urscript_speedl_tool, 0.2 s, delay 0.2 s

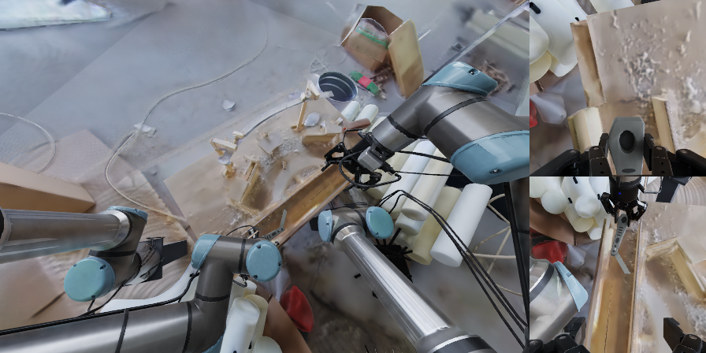R 264 440 137, -24 93 -27, -69 3 72, 88. L 31 660 -80, 0 100 -1, -43 1 90, 43. Camera 765, 8 95 31, 100 -9 0

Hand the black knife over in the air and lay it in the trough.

speedl(in_tool([0.000, 0.000, 0.000, 0.00, 0.00, 0.00]), a=5) # right
rq_move(0) # right
speedl(in_tool([0.002, 0.001, 0.054, 0.00, 0.00, 0.00]), a=5) # left
rq_move(249) # left
